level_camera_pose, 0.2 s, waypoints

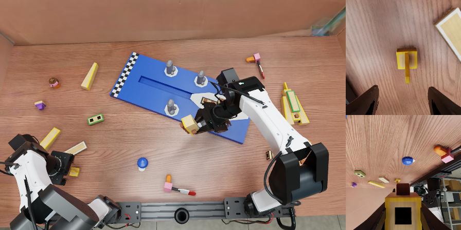R 77 729 231, -66 71 -25, 34 -1 -94, 32. L -377 829 100, 3 100 -3, 18 2 98, 56. Camera 909, 0 93 36, 100 0 0
R519682308434571475534499406032 L406707275503600497518502598056

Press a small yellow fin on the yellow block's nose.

R519682308434571475535499406018 L405709274501600498513502599057
